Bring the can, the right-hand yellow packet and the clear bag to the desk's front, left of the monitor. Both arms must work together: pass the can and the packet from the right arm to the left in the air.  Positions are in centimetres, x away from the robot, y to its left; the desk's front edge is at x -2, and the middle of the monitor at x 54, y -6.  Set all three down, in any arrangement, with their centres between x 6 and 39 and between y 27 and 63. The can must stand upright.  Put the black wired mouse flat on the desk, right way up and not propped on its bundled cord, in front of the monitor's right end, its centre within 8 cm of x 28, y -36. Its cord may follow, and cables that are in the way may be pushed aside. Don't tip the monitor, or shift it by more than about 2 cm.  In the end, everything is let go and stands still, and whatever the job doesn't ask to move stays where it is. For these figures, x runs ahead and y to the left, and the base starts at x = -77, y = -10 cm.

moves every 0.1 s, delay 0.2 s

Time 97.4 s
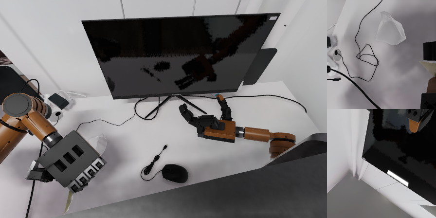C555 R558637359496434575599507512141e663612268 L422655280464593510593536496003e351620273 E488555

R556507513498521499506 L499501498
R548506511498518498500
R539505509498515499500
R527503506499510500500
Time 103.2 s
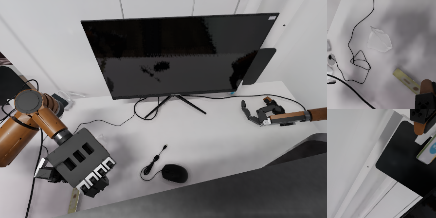C555 R622655373482495598597518519094e691569304 L434647278469595506595531494051e360620277 E488555

R482506529495487500493
R480506530497488499493
R481505526497490499500
R484503522498492500500
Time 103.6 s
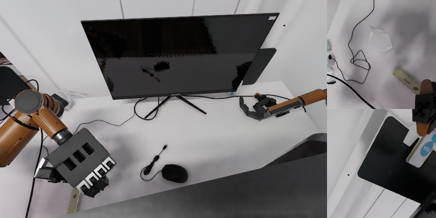C555 R616658384463505593591520536075e683579320 L434647278469595506595531494051e360620277 E488555

R489502515499494500500
R492502511499496500500
R496501506
R498500502
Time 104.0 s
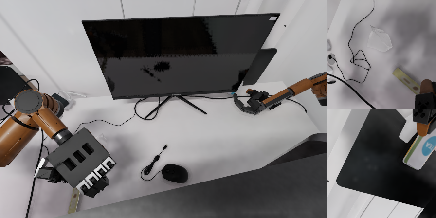C555 R611659391454508588587521544076e675587328 L434647278469595506595531494051e360620277 E488555

hold
hold
hold
R498500503502501500500
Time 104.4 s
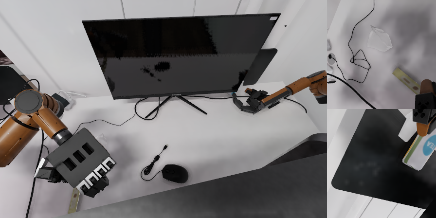C555 R610660391454508588587521544076e673589329 L434647278469595506595531494051e360620277 E488555

R496499506504502501500
R495498509505502502500
R494499512505502502500
R491499515504502502500
R490500517504502502500
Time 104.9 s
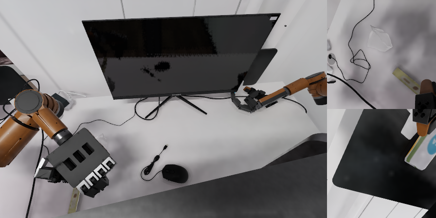C555 R608659396457500590588520542076e671590330 L434647278469595506595531494051e360620277 E488555

R491500517503501501496
R491501516
R493501513
R494500510
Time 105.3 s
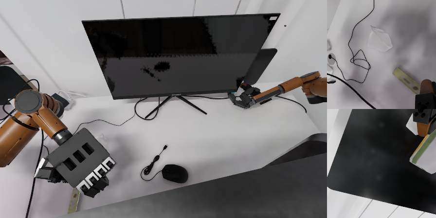C555 R604659403458496591589519542071e666594332 L434647278469595506595531494051e360620277 E488555

R496500507
R497500505
R498500503500500500465
R499500501500500500465
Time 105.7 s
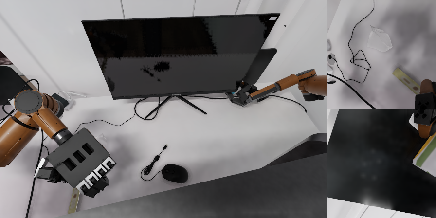C555 R603659405458496591589519542061e662597335 L435647279469595506595531494051e360620277 E488555

R500500500500500500490
hold
hold
hold
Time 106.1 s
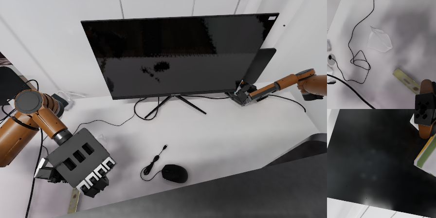C555 R603659406458496591589519542038e661597335 L434647278469595506595531494051e360620277 E488555

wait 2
R501499500
R502497500
R503494500
R504493499501499500500
R506491498
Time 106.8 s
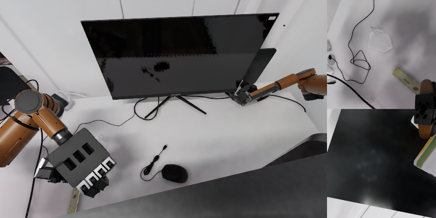C555 R603658406458497591589519542038e662596335 L434647278469595506595531494051e360620277 E488555

R508490498500499500500
R509490495e513490495
R510492492500502500500
R513494487500505500500
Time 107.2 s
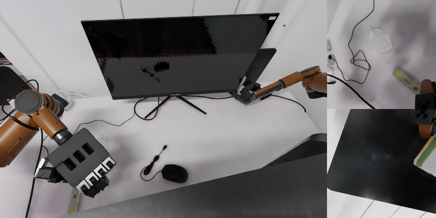C555 R606654404456496590588519544038e667592333 L434647278469595506595531494051e360620277 E488555

R515495483500506500500
R514497478499506500500
R513498475499506500500
R509498471500504500500
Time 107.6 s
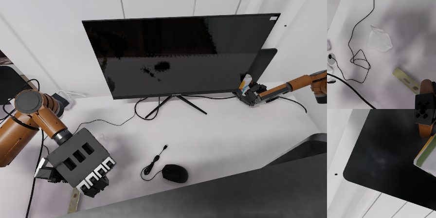C555 R612652396466496594592519535038e680582324 L434647278469595506595531494051e360620277 E488555

R505498468
R500498471
R498498474499499500500
R498499481
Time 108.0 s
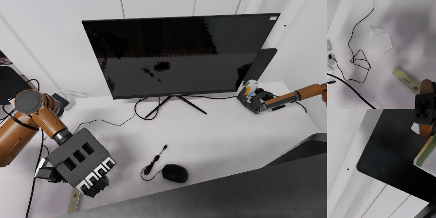C555 R614651383467496594593519533038e687574317 L434647278469595506595531494051e360620277 E488555

R498499487500499500500
R499499494
hold
hold
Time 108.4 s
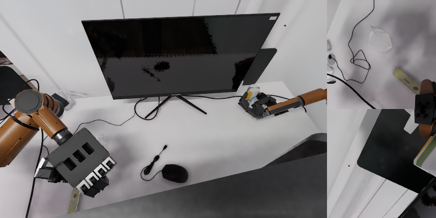C555 R613651379466496594592519534038e688571315 L434647278469595506595531494051e360620277 E488555

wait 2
R495499495500497501500 L504497505500496500500
R490497490501495502500 L507494510499492500500
R482495482501492505500 L513489519499487500508
R475494475501488507500 L518485526499482500508
